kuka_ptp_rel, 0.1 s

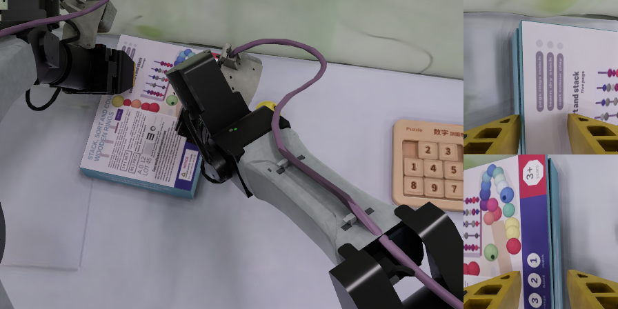R joints 40 115 78 -20 9 49, 394 68 64, 52 23 -82, -10 -94 -33, 34. L joints 7 115 79 -33 23 4, 449 218 51, 37 -36 -86, -10 -93 35, 35. Camera 56 -2 817, 35 4 -94, 11 -99 0

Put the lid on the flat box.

R: GRIP(34.3)
L: PTP_REL {A1 -0.03, A2 0.09, A3 0.11, A4 -0.02, A5 -0.01, A6 -0.02}
L: GRIP(34.3)
